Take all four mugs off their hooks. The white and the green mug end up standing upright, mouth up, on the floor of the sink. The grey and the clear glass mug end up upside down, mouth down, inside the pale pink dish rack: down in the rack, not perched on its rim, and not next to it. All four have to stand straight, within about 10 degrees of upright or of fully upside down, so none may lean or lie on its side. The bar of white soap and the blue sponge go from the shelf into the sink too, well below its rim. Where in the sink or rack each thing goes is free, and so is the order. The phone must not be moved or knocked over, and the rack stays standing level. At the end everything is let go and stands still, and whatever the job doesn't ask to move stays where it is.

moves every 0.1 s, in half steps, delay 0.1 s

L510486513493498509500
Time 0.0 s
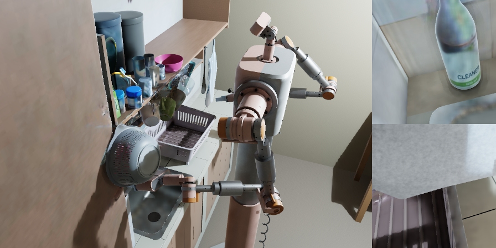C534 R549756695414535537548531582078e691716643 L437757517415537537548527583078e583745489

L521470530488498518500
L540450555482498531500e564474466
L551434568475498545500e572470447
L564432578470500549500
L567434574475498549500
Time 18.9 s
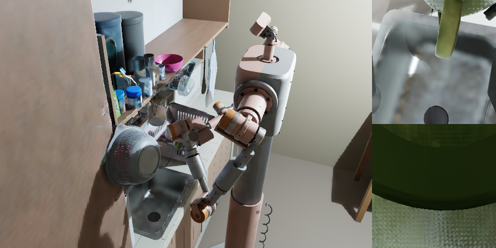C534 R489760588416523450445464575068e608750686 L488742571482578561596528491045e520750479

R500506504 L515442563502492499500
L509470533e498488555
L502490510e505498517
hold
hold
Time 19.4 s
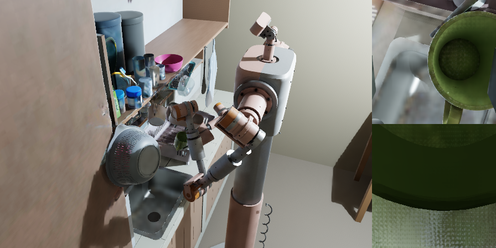C534 R490763589416525452446461575068e610750684 L491731582480577561596527497045e516747500

hold
L493538503502500499491
L485574506504500499491
L482592520501498497490
L480588536499500498492
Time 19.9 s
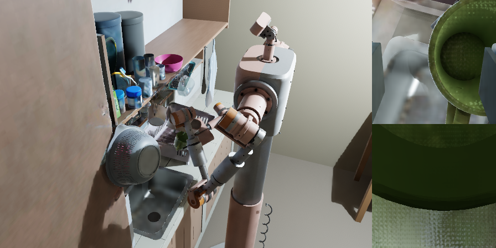C534 R490762589416525452446461575068e610750684 L488741583480576562596527498036e521750493

L485566532497500499491
L489544522497500499493
Re510504492 L496520512500500500473
Re510504492 L501506504500500500474
L500502500501502502491
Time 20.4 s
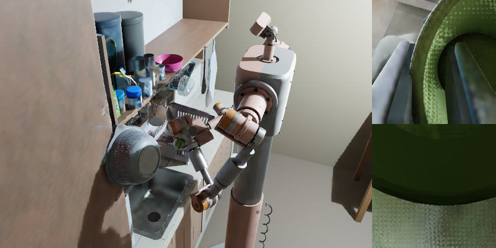C534 R489762590416525452446461575068e610750684 L485753590480576561597525500010e525751489

L500500500499504503491
L500500500499504503491
R500500500500500500514
R500500500500500500511
L500500500501498497493
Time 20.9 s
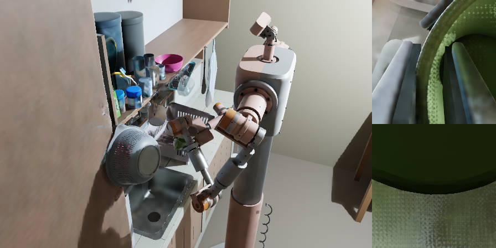C534 R489761589416524452446461575076e611751684 L485753590480576562596528496008e525751489

R501504502 L500500500501498497493
L500500500500498500493
hold
R517496510
R533492519
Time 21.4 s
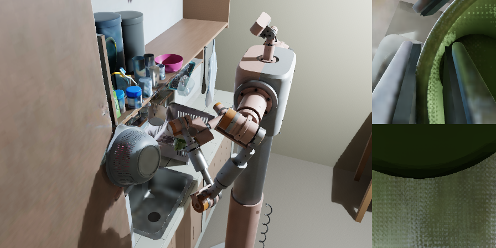C534 R490761589416524451446461575079e612750684 L485753589480577561596527497008e526752488

R558482532 L494518490507498495493
R579480546 L487534479511494489493
R557482535502504521500 L475570458519486484493
R528488521504508542500 L464592448529482480493
R515492511506514547500 L460610434528474478493
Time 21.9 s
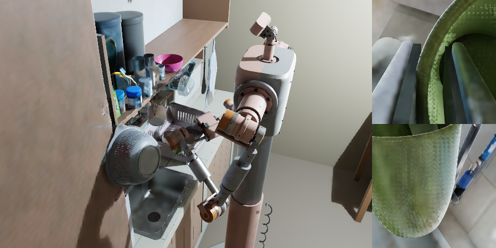C534 R502755597413514453452455575079e629749685 L482762585483570570598519505008e534753477

R509488507507518549500 L458612433525466481493
R502482506510522546500 L456612438520462485493
R500480506511524543500 L455610443516458487493
R497472503511526543500 L448610446508452488493
R494470502513530542500 L443610450499452487493
